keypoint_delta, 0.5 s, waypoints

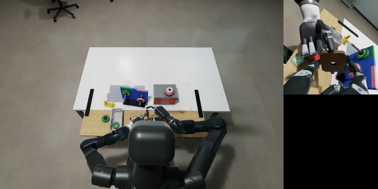R 34 1052 504, -81 56 15, -22 -53 82, 63, tips 8 81 176, 8 161 189, -5 90 119, -23 94 124, -42 95 121. L 20 1060 508, 82 -49 30, 23 76 60, 72, tips -15 94 166, -14 188 170, 1 110 113, 22 112 112, 38 116 113. Camera 1257, -1 85 53, 100 1 0

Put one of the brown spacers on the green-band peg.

R523486498503505498501497508t500501500i500500500l500500500 L500500501490465470510535526t500500500l500500500
